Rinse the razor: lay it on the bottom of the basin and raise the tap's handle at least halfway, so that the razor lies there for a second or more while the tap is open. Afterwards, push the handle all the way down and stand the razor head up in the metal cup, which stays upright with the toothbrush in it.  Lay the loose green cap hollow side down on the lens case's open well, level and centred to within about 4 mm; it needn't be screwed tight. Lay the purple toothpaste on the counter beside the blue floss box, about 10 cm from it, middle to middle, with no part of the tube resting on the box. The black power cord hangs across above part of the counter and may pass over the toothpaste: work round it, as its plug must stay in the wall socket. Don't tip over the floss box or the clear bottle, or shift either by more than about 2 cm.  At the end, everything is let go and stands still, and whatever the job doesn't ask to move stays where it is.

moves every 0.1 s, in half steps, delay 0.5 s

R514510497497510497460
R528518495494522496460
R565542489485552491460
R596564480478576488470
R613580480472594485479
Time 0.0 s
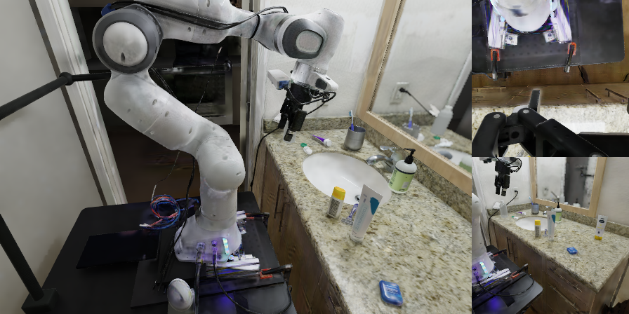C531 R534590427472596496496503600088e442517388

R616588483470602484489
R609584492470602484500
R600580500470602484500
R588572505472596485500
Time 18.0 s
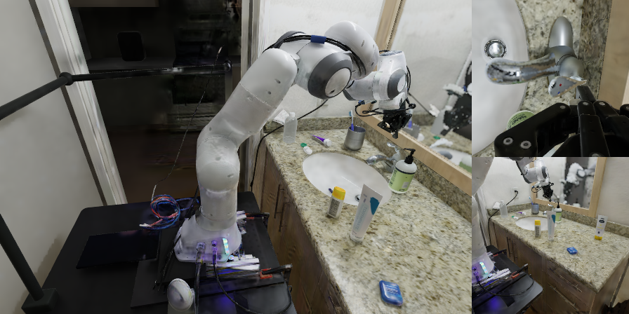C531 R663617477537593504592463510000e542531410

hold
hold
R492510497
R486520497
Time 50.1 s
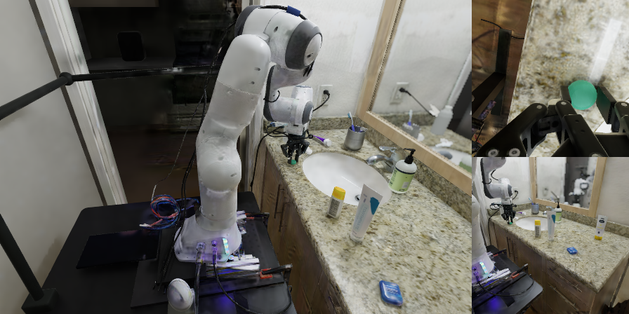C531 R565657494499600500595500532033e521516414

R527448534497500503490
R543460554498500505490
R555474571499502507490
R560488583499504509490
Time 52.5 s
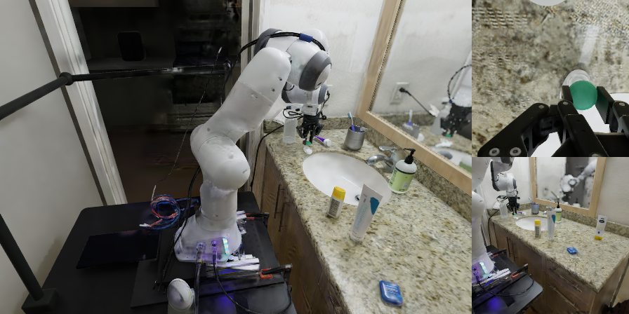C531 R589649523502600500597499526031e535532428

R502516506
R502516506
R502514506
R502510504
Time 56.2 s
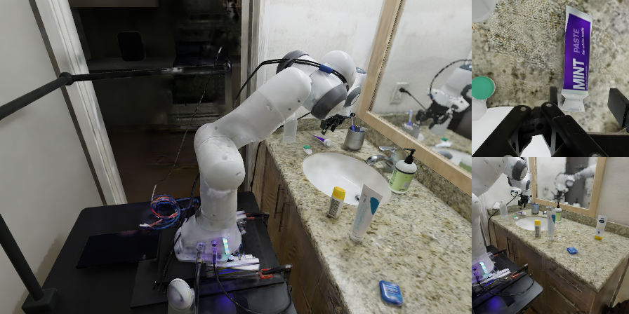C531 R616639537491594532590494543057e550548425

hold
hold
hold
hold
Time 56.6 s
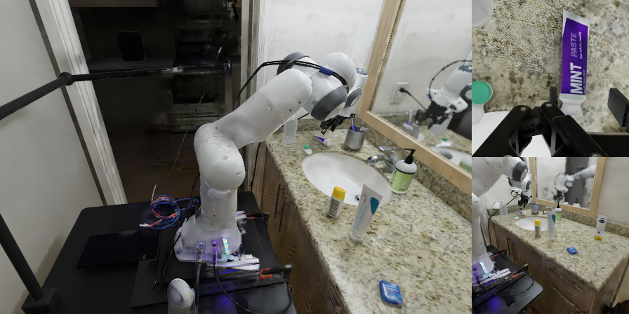C531 R617640539490594533591495542057e550549426

hold
R498516505496504502500
R496534510493506503500
R494566522489510505500
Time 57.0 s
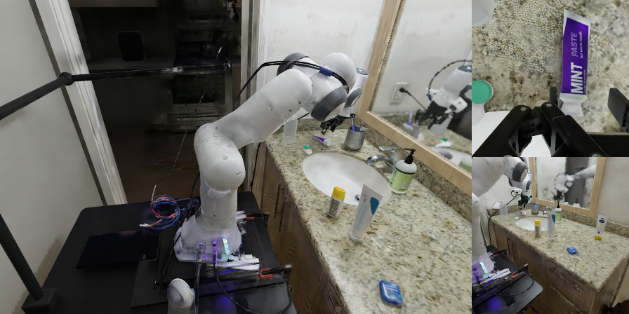C531 R617640538490594533590495542057e550550426

R496592532486514503500
R498590533490512502500
R503580529494510500500
R513550516495508498500
R519526505496508495500
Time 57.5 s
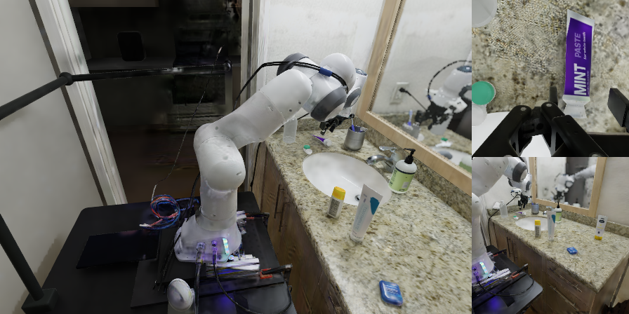C531 R615642539488594531590497543057e550551427

R522510500498508494500
R519504499498506494500
R514504498496506495500
R512506497496506495500
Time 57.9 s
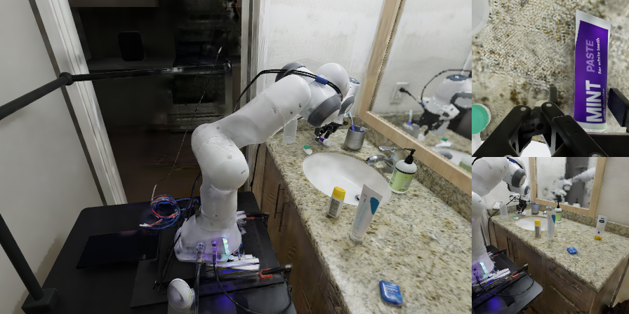C531 R612653543486595528591502540057e551557433

R510506498497504497500
R506506500
R504504500
hold
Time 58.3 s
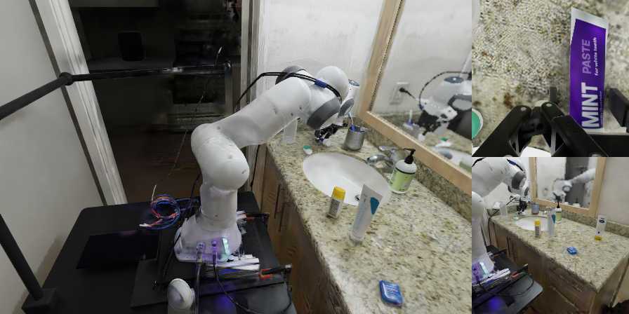C531 R613655544486595528592501539057e551560434

hold
hold
hold
hold
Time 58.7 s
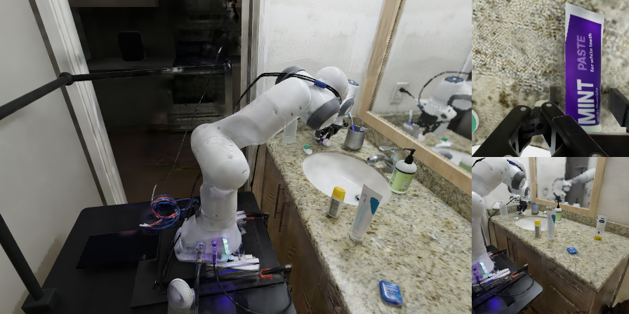C531 R615656543488596527593501538057e551560434

R497500499500500500460
R497500499500500500460
R497500499500500500460
R497500499500500500460
R497498499500500500460
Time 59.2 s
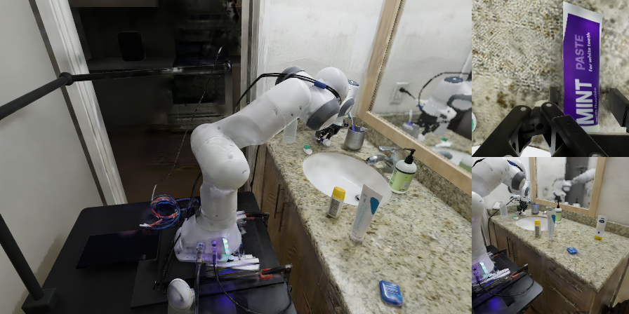C531 R615656544489596527593500537057e551561434

R497496499500500500460
R497492499500500500460
R497488499
R497484499
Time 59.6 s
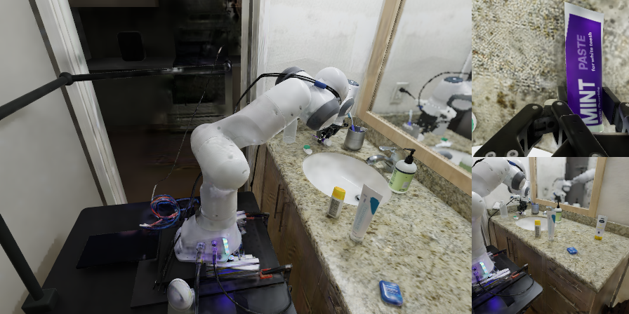C531 R615656544489596527593500537040e551561435

R497480499
R498472494
R495464489
R494456479500502500490
R490452470
R483450457
R477450449499502503490
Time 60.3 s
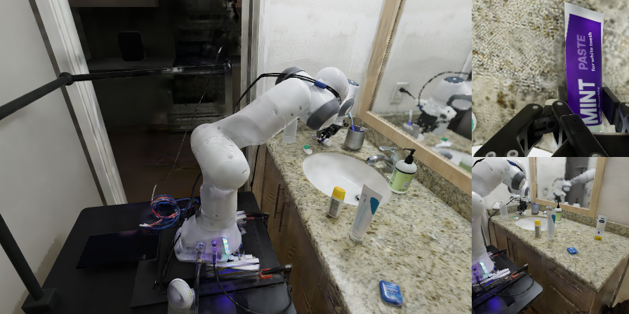C531 R615655544489596527593500537040e551560434

R471448440500504504490
R469448435500504504490
R467446429502506504490
R465446426502506504490
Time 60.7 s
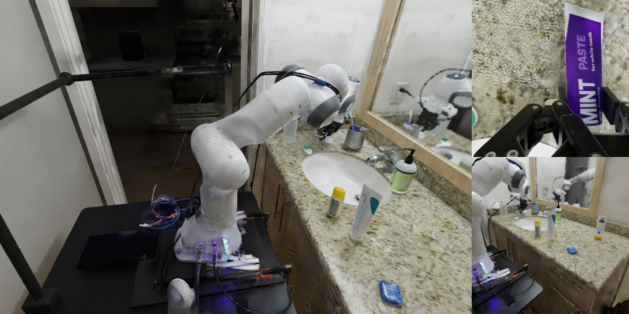C531 R616651543491596527593499537040e550558433

R462444418503506503490
R461442414503506501490
R461438404
R459436396503504501490
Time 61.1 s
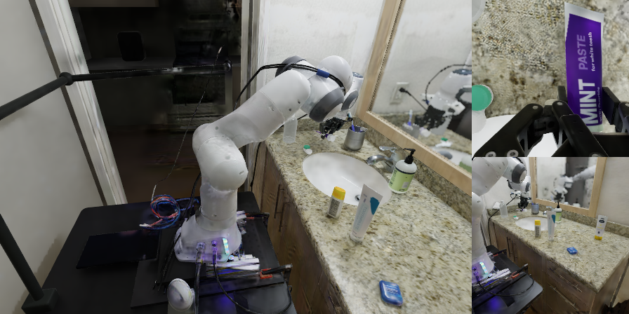C531 R616646537491596526594500535040e550551428

R462434380
R464434364502500499490e412390428
R471438339e400392429
R477442322
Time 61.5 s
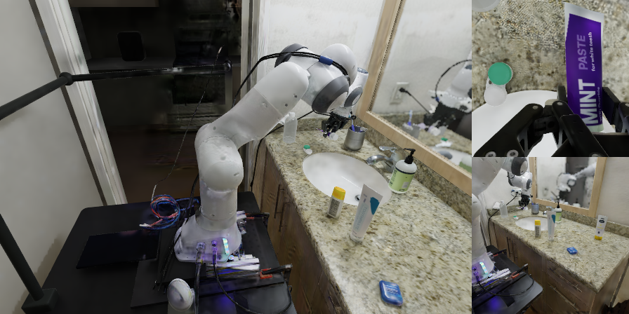C531 R614638526490596527595501532040e546540419

R485452299500496496490
R490460286500494496490
R493470276498492496490
R493474276499490498490
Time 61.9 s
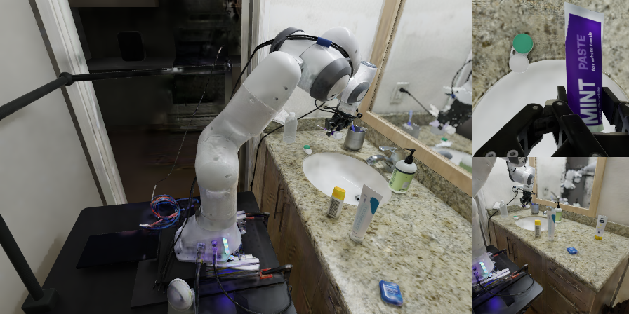C531 R613629509489595528596502529040e539528409

R491478281499490498490
R491480288499490498490
R490490290499492498490
R491498292
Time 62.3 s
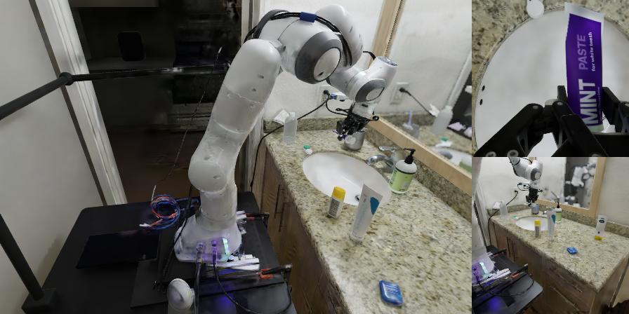C531 R615623484490595529596501529040e529519401

R486512296502498499490
R485522299502502499490
R482534302502506499490
R481540305504508498490
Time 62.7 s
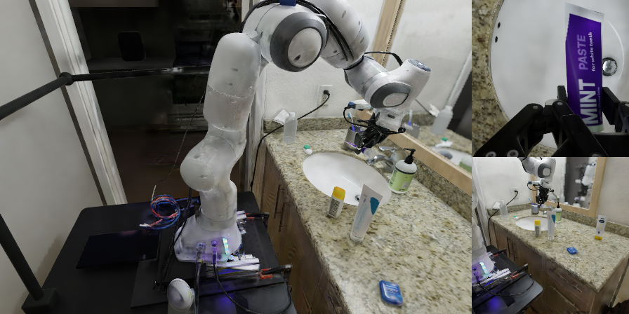C531 R619620446490596527595501531040e519513394

R480544307504508498490
R484548308504508498490
R491552309504508498490
R497556307503508497490e532526441
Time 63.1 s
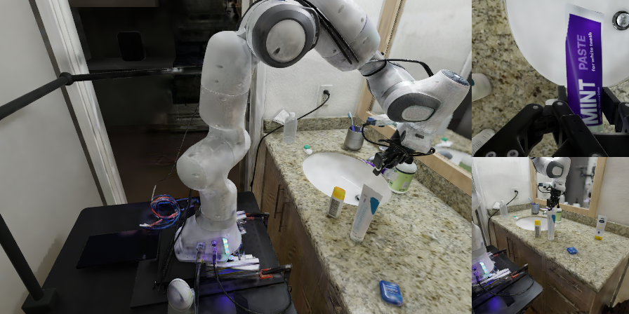C531 R620623414491596527596501528040e516511389

R503562306503508497490e543534435
R509568306503510497490
R513564341503508497490
R516558375501506497490
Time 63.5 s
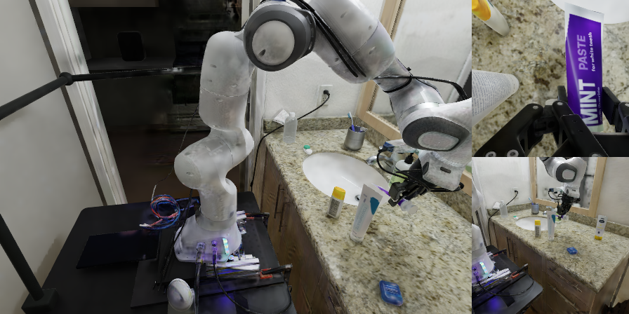C531 R617629383492596528598502521040e516512382

R518540428
R517522467
R515508489500494496490
R512500497500494496490
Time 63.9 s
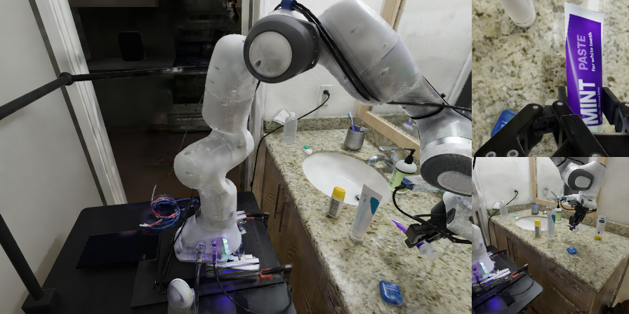C531 R615638352495596529599502512040e520516374

R508500499500494496490
R506500500500494496490
R505502502500494496490
R504502500
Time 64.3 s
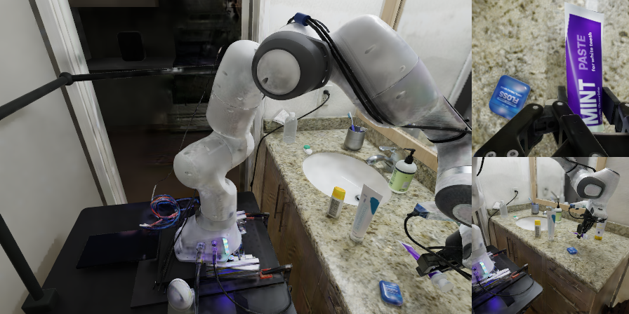C531 R616643344495595529600502509040e524520369

hold
hold
hold
hold
